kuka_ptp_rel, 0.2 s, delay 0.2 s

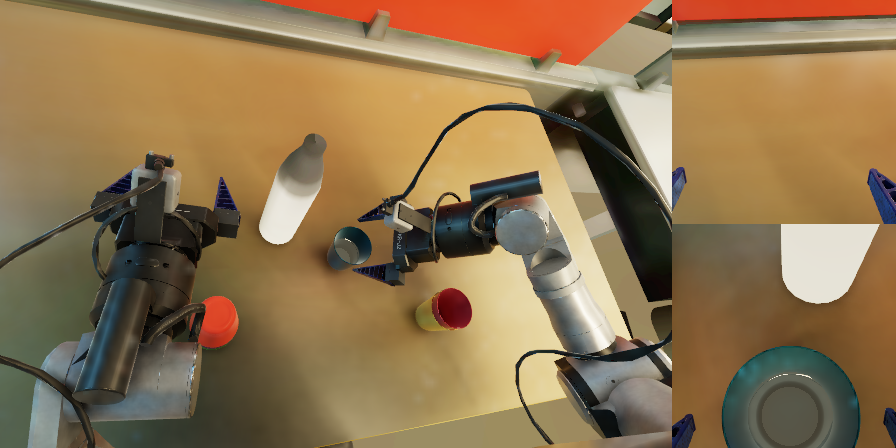R joints -25 -35 17 -102 -66 75 -137, 378 -92 102, 17 64 -75, 97 -26 0, 103. L joints 12 11 0 -133 17 39 94, 439 218 221, 95 -15 -27, -15 -99 2, 103. Camera 158 198 716, 37 -35 -86, -13 -94 32

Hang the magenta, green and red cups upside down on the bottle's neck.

R: PTP_REL {A1 0.06, A2 -0.10, A3 -0.17, A4 -0.18, A5 -0.06, A6 0.09, A7 0.04}
R: GRIP(103.4)
